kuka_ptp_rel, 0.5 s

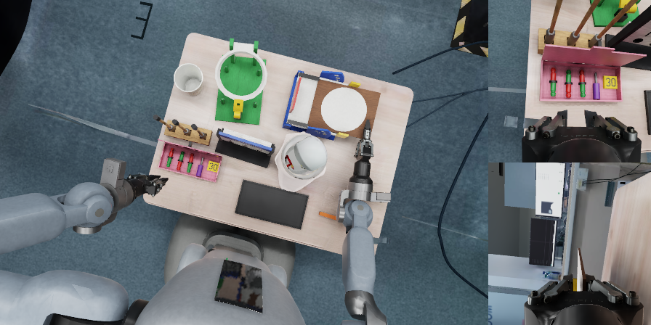R joints -65 69 16 63 106 -1 -37, 538 -293 78, 99 13 0, 1 -10 -99, 15. L joints 68 8 22 -132 -106 6 -22, 209 271 127, 26 -25 -93, 0 -97 26, 26. Camera 273 36 1138, 4 1 -100, 26 -97 0

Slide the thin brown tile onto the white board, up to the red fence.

R: PTP_REL {A1 -0.15, A2 0.68, A3 -0.40, A4 0.65, A5 -0.42, A6 0.87, A7 0.46}
R: GRIP(16.2)
